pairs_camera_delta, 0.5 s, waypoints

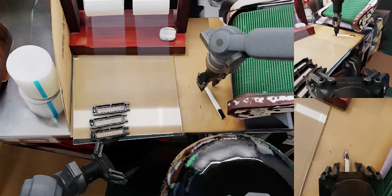R 200 -37 1255, -2 35 94, 91 -39 17, 42. L -52 162 1125, 72 -29 64, 58 75 -32, 102. Camera 1161, 0 -39 -92

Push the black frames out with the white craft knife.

R: position x=-2 y=+1 z=+6 rotation rx=+1.0 ry=+0.1 rz=-0.2 grip=-1 | L: position x=+0 y=+0 z=+0 rotation rx=+0.0 ry=+0.1 rz=-0.6
